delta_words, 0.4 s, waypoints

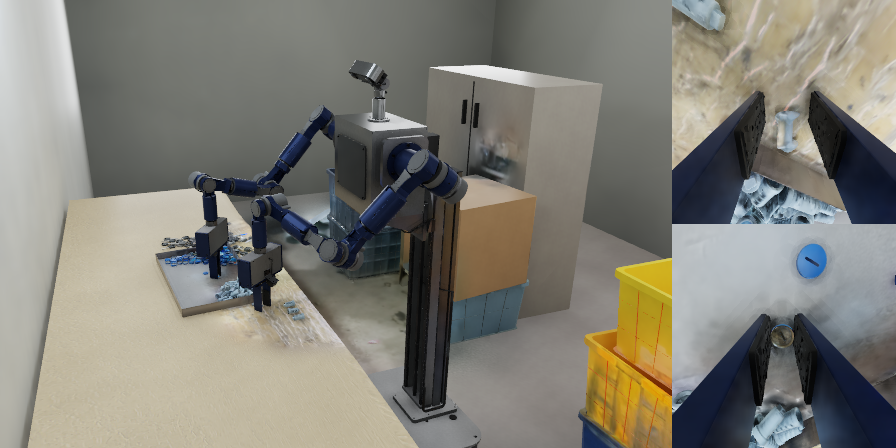R -399 838 1818, 1 100 0, 23 0 97, 16. L -220 845 1610, 0 100 0, -52 0 -85, 33. Base. Head 0 54. Camera 857, 0 34 94, 100 0 0

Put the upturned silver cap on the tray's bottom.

R right 0 tipaway 0 open 14 L left 1 up 1 tipaway 0 close 23 E500499
